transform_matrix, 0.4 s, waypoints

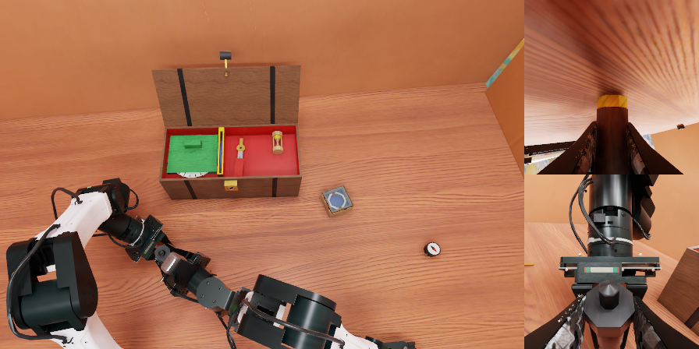R 263 180 102, 66 75 -9, 75 -63 21, 35. L 288 188 37, -25 -56 -79, 76 -62 20, 26. Camera 62 -36 909, 43 -3 -90, -9 -100 -1
right matrix: -0.102 0.746 0.658 0.263 0.201 -0.633 0.748 0.180 0.974 0.208 -0.086 0.102; gripper: 0.035
left matrix: 0.605 0.755 -0.251 0.288 0.546 -0.623 -0.560 0.188 -0.579 0.202 -0.790 0.037; gripper: 0.026

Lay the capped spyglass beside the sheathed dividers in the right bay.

right matrix: -0.098 0.752 0.652 0.268 0.210 -0.625 0.752 0.179 0.973 0.210 -0.097 0.087; gripper: 0.000
left matrix: 0.603 0.754 -0.260 0.288 0.545 -0.628 -0.556 0.188 -0.583 0.193 -0.789 0.025; gripper: 0.000
